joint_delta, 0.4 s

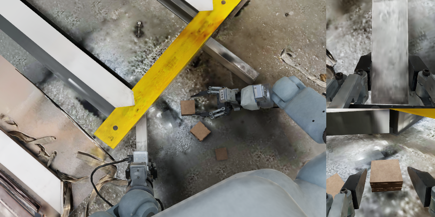R joints -64 55 1 48 19 41 -52, 313 -189 44, 36 84 -40, 92 -39 0, 58. L joints 51 -53 57 -100 -64 13 -51, 230 36 44, 43 -19 -88, -40 -92 0, 33. Camera 130 13 1331, 17 -8 -98, -44 -90 0

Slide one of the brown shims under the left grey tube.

R513515496464495521495501 L500500500500500500500467
